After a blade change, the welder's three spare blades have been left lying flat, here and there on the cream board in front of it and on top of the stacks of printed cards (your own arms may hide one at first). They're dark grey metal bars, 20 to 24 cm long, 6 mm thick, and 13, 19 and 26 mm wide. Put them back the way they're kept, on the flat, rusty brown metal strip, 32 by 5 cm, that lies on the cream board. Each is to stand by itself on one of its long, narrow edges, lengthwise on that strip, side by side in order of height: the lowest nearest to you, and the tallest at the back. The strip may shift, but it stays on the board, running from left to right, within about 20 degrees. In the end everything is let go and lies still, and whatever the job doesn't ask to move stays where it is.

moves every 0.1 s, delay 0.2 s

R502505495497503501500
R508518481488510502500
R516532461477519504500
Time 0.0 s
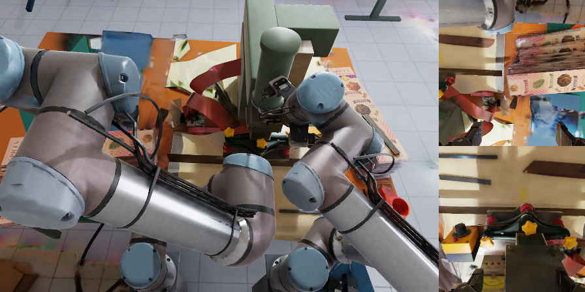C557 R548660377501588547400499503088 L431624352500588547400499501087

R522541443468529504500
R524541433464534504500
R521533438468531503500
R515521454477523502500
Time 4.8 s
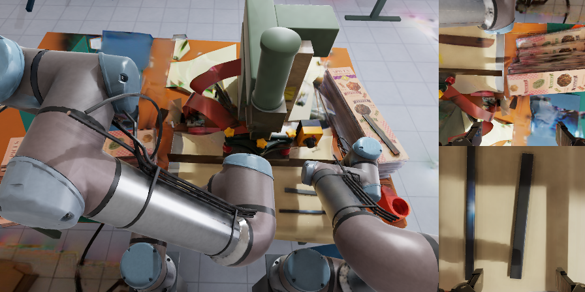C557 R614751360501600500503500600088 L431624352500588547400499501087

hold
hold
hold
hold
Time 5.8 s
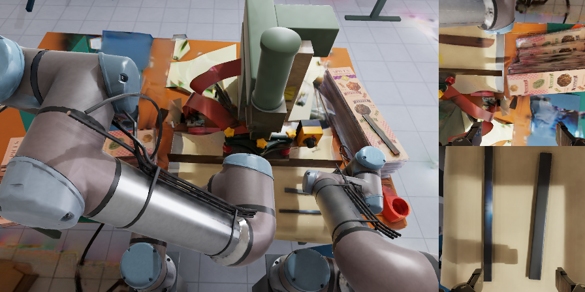C557 R614752350500600500504500600088 L431624352500588547400499501087

R499502486
R500501494
R500500497
hold
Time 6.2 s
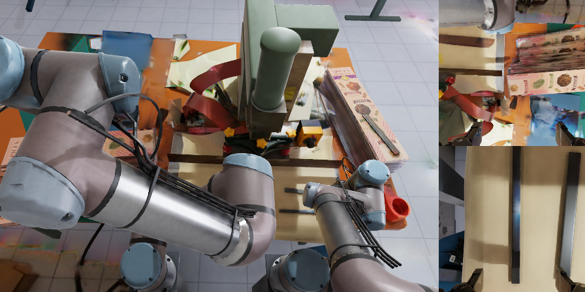C557 R613753341500600500504500600088 L431624352500588547400499501087

hold
hold
hold
hold
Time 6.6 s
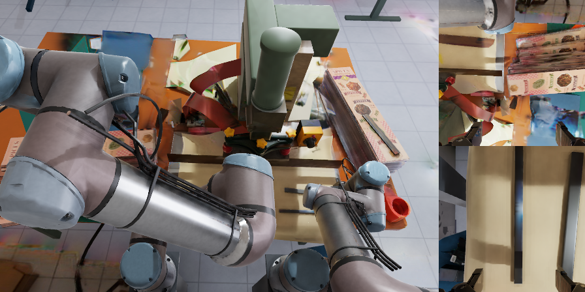C557 R613753341500600500504500600088 L431624352500588547400499501087

R496503501500501500460 L500500500500500500460
R492506502500501500460 L500500500500500500460
R489508502500501500460 L500500500500500500460
R486510502
R485511502500500500460 L500500500500500500460
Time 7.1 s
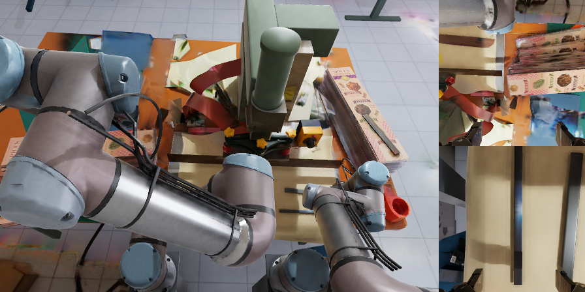C557 R612753341500600500504500600081 L431624352500588547400499501081

R485511501500500500475 L500500500500500500463
R488509501500500500488 L500500500500500500475
R489509501500500500488 L500500500500500500475
R489508501 L500500500500500500486
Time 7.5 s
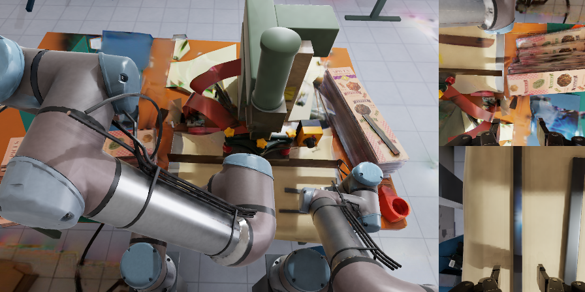C557 R609755341500600500504500600043 L431624352500588547400499501042

R490508501
R490508501
R490507501
R491507501
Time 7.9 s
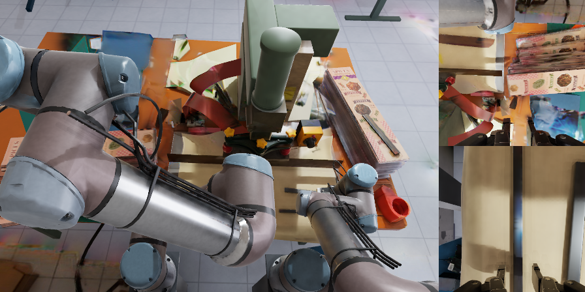C557 R606757341500600500505500600035 L431624352500588547400499501022

R491506501
R494507500
R496507500
R498506500
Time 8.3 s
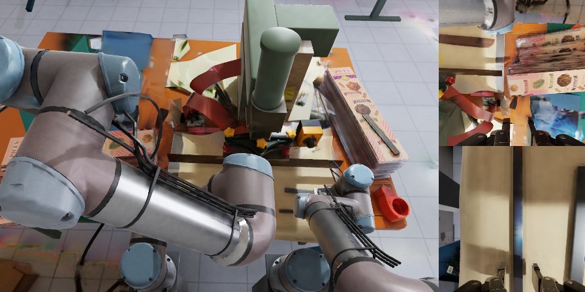C557 R604759342500600500505500600035 L431624352500588547400499501022

R499505500
R499505500
R499504500
R499504500
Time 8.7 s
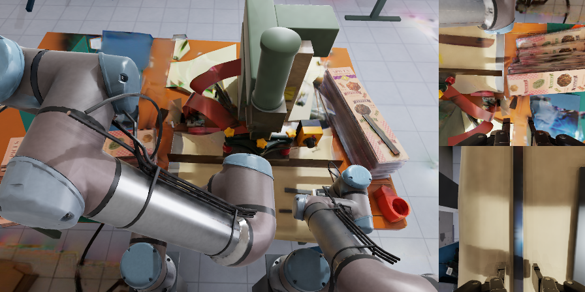C557 R604760342500600500505500600035 L431624352500588547400499501022

R500502500500499500464
R500501500500499500465
R500500500500499500464
R500499500
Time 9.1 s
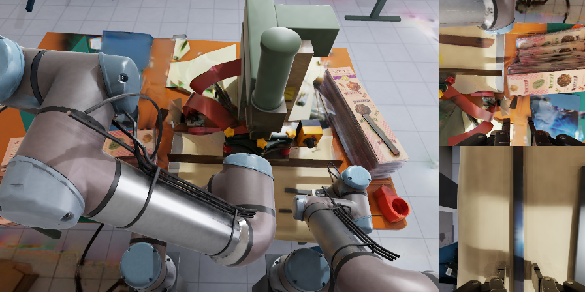C557 R603761342500600500504500600035 L431624352500588547400499501022

R500498500500500500477
R500497500500500500487
R500496500500500500487
R500496501500500500487
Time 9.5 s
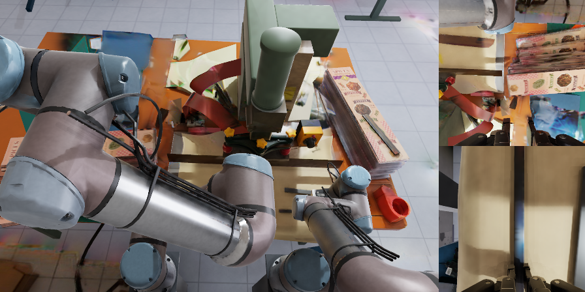C557 R603761341500600500504500600013 L431624352500588547400499501022

R500496501
R500496501
R500495501
R500495501
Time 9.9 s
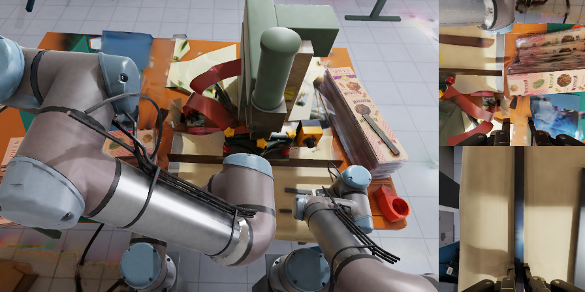C557 R603760341500600500504500600013 L431624352500588547400499501022

R500495501
R500495501
R500496501
R500497501
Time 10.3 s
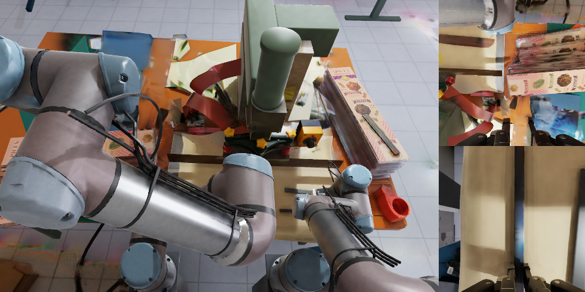C557 R603759341500600500504500600013 L431624352500588547400499501022

R500498501
hold
hold
hold
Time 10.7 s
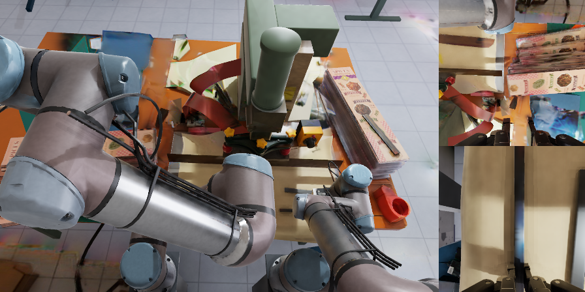C557 R603759341500600500504500600013 L431624352500588547400499501022

hold
R499499499499501501490
R495499496497504503490
R489497492494509505490
R483495487490515509490
R476491482485521511490
R469485478480527514490
R463479474476532515490
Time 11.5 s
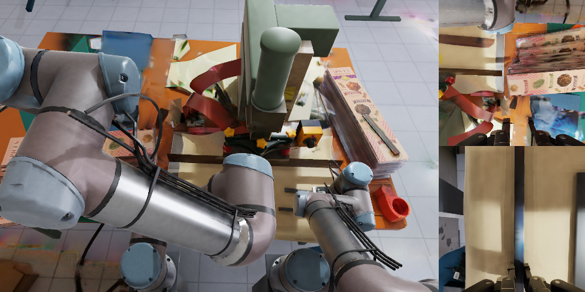C557 R601758340496600495510505599013 L431624352500588547400499501022

R458471470471536516490
R455462468468539516490
R453454468465542515490
R452446469462543513490
